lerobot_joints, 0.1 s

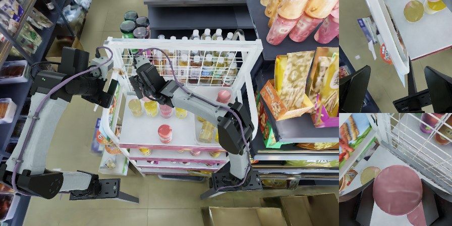R joints 48 113 96 -17 15 9, 403 73 203, 73 42 -54, 50 -87 1, 68. L joints -16 82 97 -71 2 13, 297 224 295, 52 -19 -83, -47 -88 -9, 86. Camera -101 -22 896, 46 -1 -89, -5 -100 -1
{"right_j1.pos": 47.8, "right_j2.pos": 112.7, "right_j3.pos": 96.1, "right_j4.pos": -17.0, "right_j5.pos": 15.1, "right_j6.pos": 9.2, "right_grip.pos": 78, "left_j1.pos": -15.9, "left_j2.pos": 81.5, "left_j3.pos": 96.6, "left_j4.pos": -71.2, "left_j5.pos": 2.5, "left_j6.pos": 13.0, "left_grip.pos": 99}

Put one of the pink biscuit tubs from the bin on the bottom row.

{"right_j1.pos": 49.3, "right_j2.pos": 114.4, "right_j3.pos": 98.4, "right_j4.pos": -19.7, "right_j5.pos": 14.3, "right_j6.pos": 10.1, "right_grip.pos": 66, "left_j1.pos": -12.4, "left_j2.pos": 78.2, "left_j3.pos": 96.0, "left_j4.pos": -73.5, "left_j5.pos": 4.5, "left_j6.pos": 11.4, "left_grip.pos": 100}
